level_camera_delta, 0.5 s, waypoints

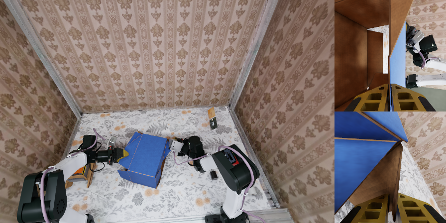R 33 803 493, -63 35 69, 35 -66 66, 6. L -220 743 380, 93 30 22, 33 -94 -7, 3. Camera 896, -1 74 67, 100 1 0

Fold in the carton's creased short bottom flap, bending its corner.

R490492502517508519497 L500500500501501501497
